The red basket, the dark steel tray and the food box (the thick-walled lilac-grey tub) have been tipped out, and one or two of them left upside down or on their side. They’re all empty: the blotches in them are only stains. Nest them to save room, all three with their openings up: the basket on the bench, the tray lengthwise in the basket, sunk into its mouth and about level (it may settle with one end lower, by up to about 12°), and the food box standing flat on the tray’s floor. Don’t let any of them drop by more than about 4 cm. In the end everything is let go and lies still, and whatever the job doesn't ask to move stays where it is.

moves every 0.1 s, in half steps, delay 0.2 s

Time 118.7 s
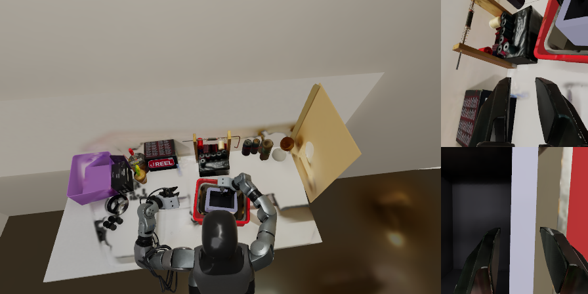C557 R503788370443582496505508600036e548742329 L451747355557548567520571433021e424754288

hold
hold
R510474501
R520448502
R530428499502500504500
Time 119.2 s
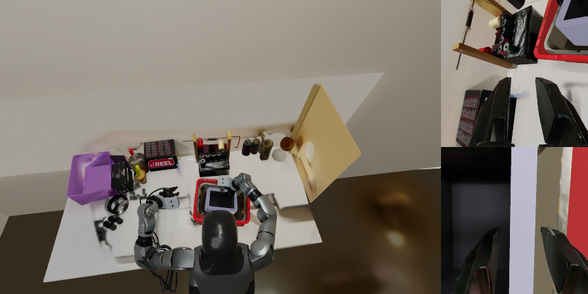C557 R504788371444583497506508599036e549741328 L451747355557548567520571433021e424754288

R532422497505502510500
R537426492512508519500
R541434488519512526500
R539440488523516530500
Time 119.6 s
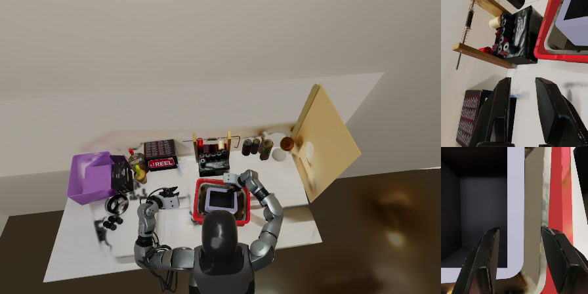C557 R512776371441581501509505600036e557737325 L451747355557548567520571433021e424754288

R531438491527516529500
R530430499529518529500
R535426504529520527500
R536410518529522525500
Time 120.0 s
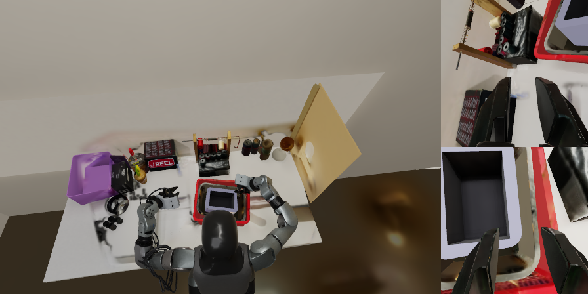C557 R521768369431570519521494598036e569736317 L451747355557548567520571433021e424754288

R541398528528524521500
R527426523520516514500
R513464511509508509500
R502490504
